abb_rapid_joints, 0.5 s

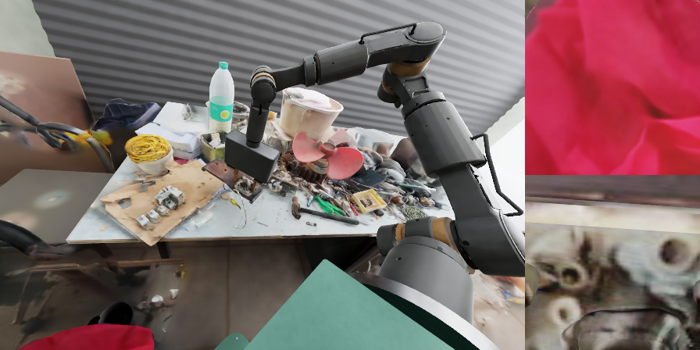R joints 47 61 137 93 -69 64 118, 469 -321 136, 7 -6 -100, -93 -38 -4, 57. L joints -84 -90 104 -102 18 46 -23, 470 418 -344, 58 0 -81, 4 -100 3, 72. Base. Head -42 45. Camera 178 -33 511, 49 -61 -63, -65 -73 21
T_ROB_R: MoveAbsJ [46.8,60.5,137.2,93.5,-69.0,64.0,118.4], vmax, fine, tool0;
T_ROB_R: g_MoveTo 57.1;
T_ROB_L: MoveAbsJ [-84.3,-90.5,104.4,-101.7,17.9,45.5,-22.8], vmax, fine, tool0;
T_ROB_L: g_MoveTo 71.9;
Set_base [0.0,0.0,0.0];
Set_head [-42.4,44.7];

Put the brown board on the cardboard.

T_ROB_R: MoveAbsJ [35.4,72.9,147.7,66.6,-70.2,72.5,127.3], vmax, fine, tool0;
T_ROB_R: g_MoveTo 16.1;
Set_base [-0.1,0.0,0.0];
Set_head [-42.3,44.6];
